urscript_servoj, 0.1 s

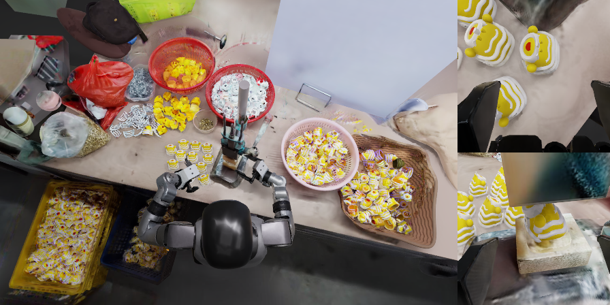R joints -12 -16 2 18 9 -7 53, 297 -69 88, 55 81 -20, 83 -56 0, 73. L joints -14 46 -11 -26 6 52 -68, 232 134 79, 20 -50 -84, -92 -39 1, 66. Camera -37 6 1113, 35 -2 -94, -3 -100 1
servoj([-0.2145, -0.2788, 0.0280, 0.3133, 0.1605, -0.1275, 0.9270]) # right
rq_move(27) # right
servoj([-0.2409, 0.8114, -0.1983, -0.4519, 0.1067, 0.9123, -1.1848]) # left
rq_move(48) # left

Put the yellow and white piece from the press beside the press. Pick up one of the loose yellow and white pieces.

servoj([-0.2898, -0.2250, 0.0636, 0.4032, 0.1146, -0.1323, 0.8749]) # right
rq_move(28) # right
servoj([-0.2671, 0.7315, -0.2867, -0.3464, 0.1379, 0.8546, -1.1048]) # left
rq_move(51) # left
